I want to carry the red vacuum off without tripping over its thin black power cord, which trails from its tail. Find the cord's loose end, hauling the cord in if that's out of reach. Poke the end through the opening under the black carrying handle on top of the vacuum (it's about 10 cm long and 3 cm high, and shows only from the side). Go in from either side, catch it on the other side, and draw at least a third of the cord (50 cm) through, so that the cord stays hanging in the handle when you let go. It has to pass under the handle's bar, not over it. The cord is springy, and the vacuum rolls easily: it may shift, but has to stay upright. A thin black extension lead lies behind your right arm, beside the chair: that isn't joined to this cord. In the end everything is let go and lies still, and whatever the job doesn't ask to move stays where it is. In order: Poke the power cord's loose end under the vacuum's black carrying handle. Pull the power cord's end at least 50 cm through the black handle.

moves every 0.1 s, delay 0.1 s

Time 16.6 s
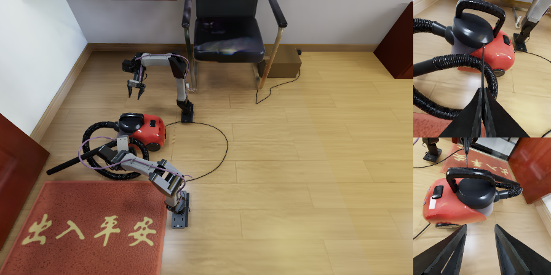C555 R388723481480556420404471504045 L399733396497559581599491511004

L495481504502503508497
L496481503502502508497
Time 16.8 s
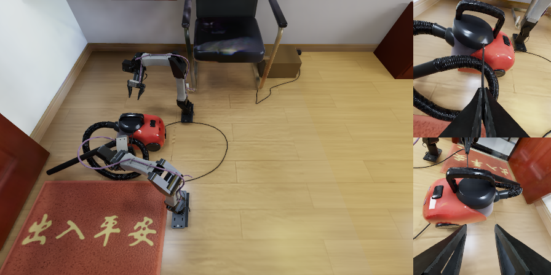C555 R388723481480556420404471504045 L399732396497558581599492510004

L496482503502501507497
L496483503502501507497
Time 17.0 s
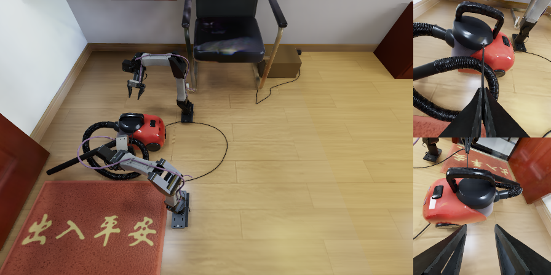C555 R388723481480556420404471504045 L398731396497558581599493509004

L496485502501501506497
L498489502501501505497
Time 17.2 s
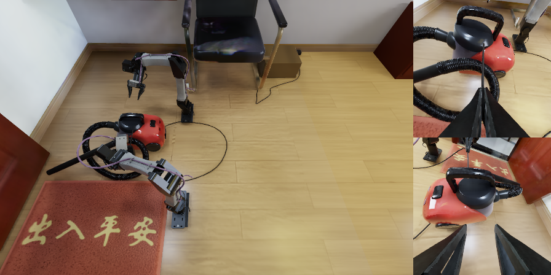C555 R388723481480556420404471504045 L397729397495557582600496509004

L500493501500500503497
L501498500
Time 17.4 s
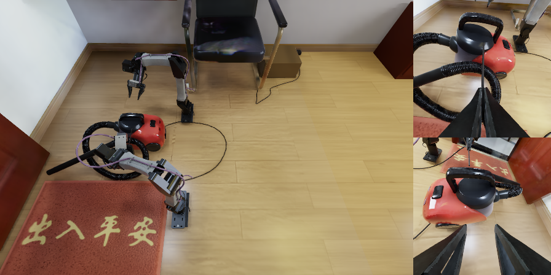C555 R388723481480556420404471504045 L397728397495557582600497508004

L501498500
hold
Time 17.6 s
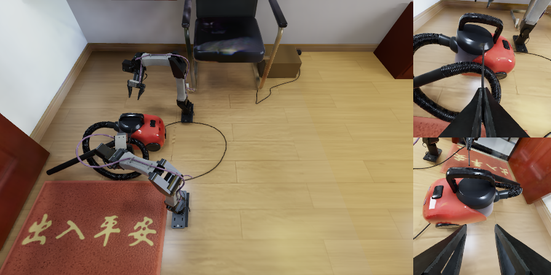C555 R388723481480556420404471504045 L397728397495557582600497508004

hold
hold
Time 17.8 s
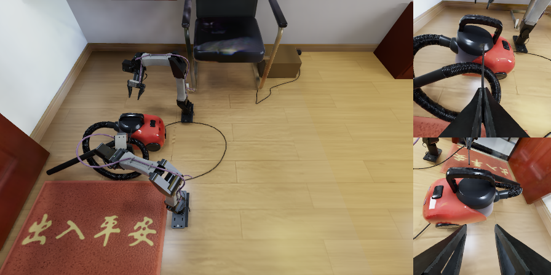C555 R388723481480556420404471504045 L397728397494557582600498508004

hold
hold
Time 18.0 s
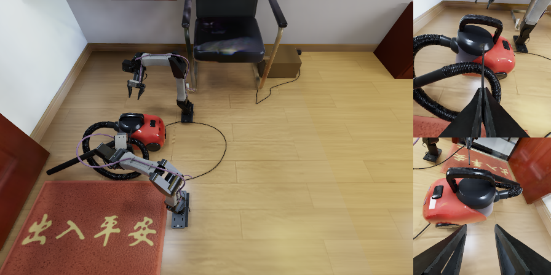C555 R388723481480556420404471504045 L397728397494557582600498509004

hold
hold
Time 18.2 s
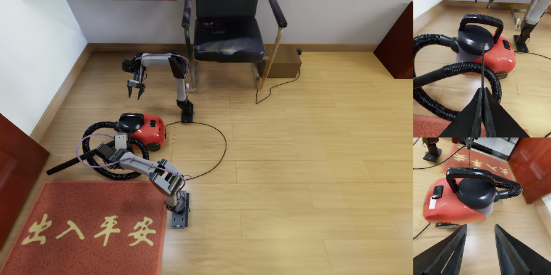C555 R388723481480556420404471504045 L397728397494557582600498509004

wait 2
L499501507
L498501515499500500497
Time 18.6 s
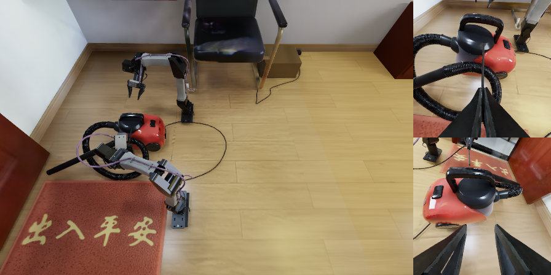C555 R388723481480556420404471504045 L398728397494558582600498509004

R501503494501499500500 L496501525498500500497
R502505487503498500500 L492502531
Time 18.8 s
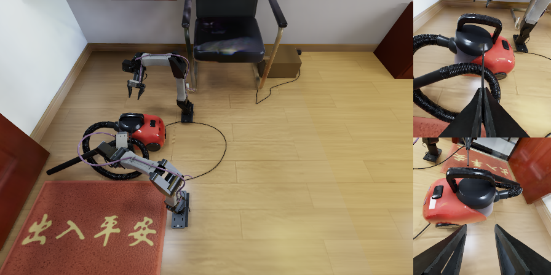C555 R388723480480556420404471503045 L399727402495558581600498507004

R503508480505498500500 L488504534498498500497
R505511478506498500500 L488505534498498500497
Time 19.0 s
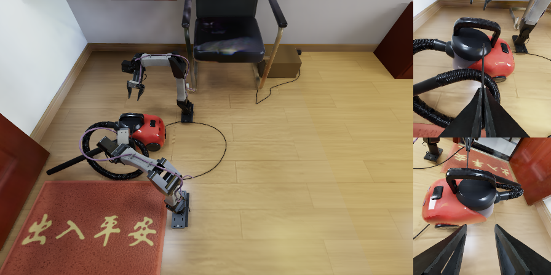C555 R388724477482557420404471500045 L398728406496559581600498506004

R505511478507499500500 L487503535499497500497
R504509478507499501500 L487502536500497500497
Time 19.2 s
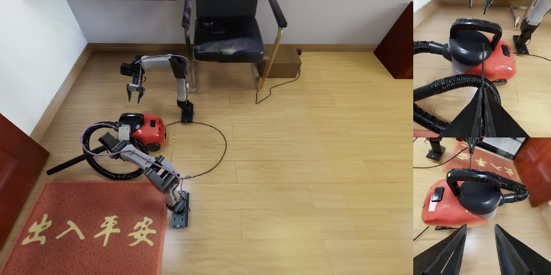C555 R389726473485560421404472497045 L398728411496560580600498506004

R503509479507500502495 L487502536500497500497
R503510479507500502495 L487502537500497500497
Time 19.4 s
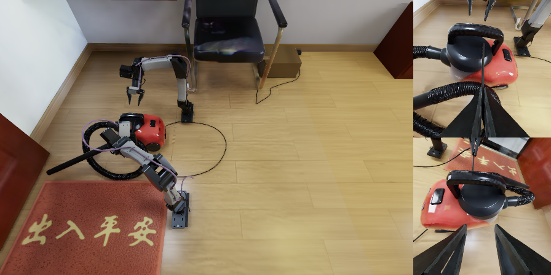C555 R390727468487562423404472494043 L397728417496560580600498506004

R502509481507501502500 L487503538500497500497
R500508482506501502500 L488503538500497500497
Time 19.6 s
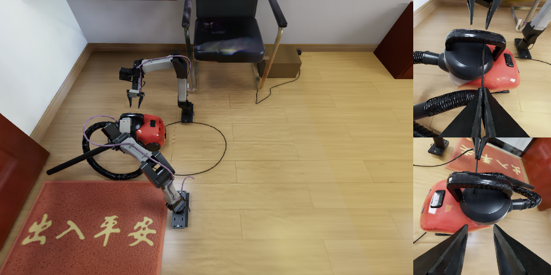C555 R391729465488565425404472491041 L397728423496560580600498506004

R499508484504502502500 L488503536500497500497
R499508486502503502500 L488504534500497501497
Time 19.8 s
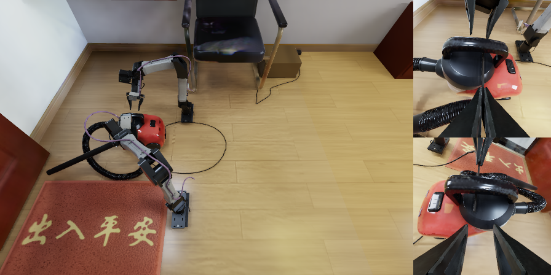C555 R391730461489567426404473490041 L396728428496561579600498506004

R500507488501503502500 L489504527501497501497
R499504490501503502500 L490504521
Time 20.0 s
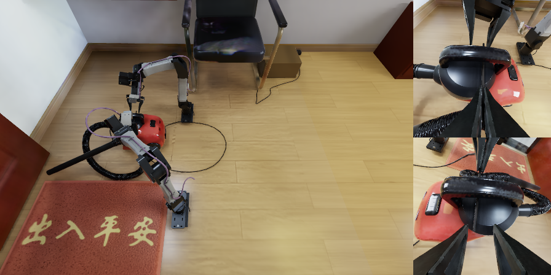C555 R391732459489568427404474490041 L396728433496560580600498506004

R498500494500503503500 L491505512
R498498498500502503500 L490503508
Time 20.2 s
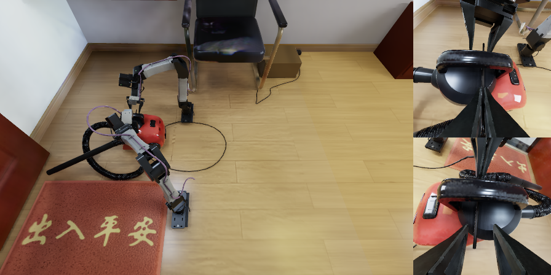C555 R391732457489568427404474490041 L396728435495560580600498507004

R500499500500502503500 L491503506
L492504506
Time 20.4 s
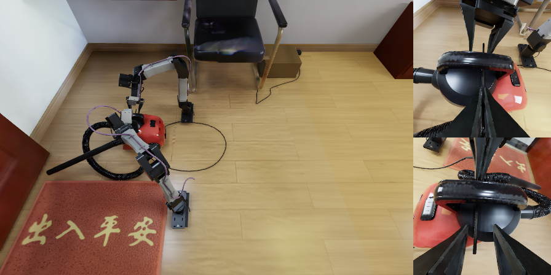C555 R391732457488568427404473491041 L395728435495560580600498508004

L493505505
R501498500 L493505505
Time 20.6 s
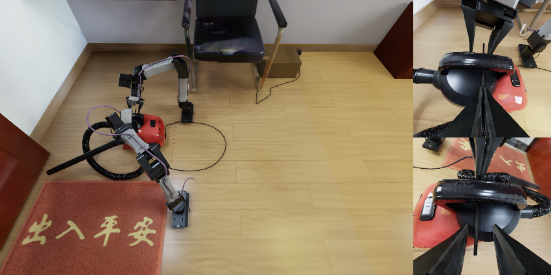C555 R391732457487568428404473491041 L395728435495560580600498508004

R501498500 L494504504
L496502503
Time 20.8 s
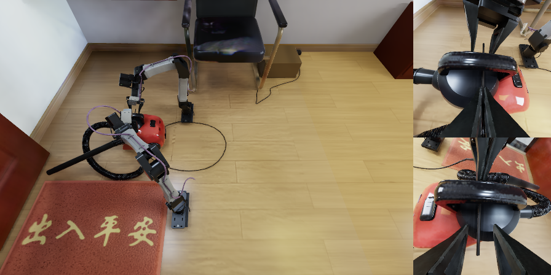C555 R391732457486567428405471492041 L394730436494560579600498508004

L498499501
L499498501
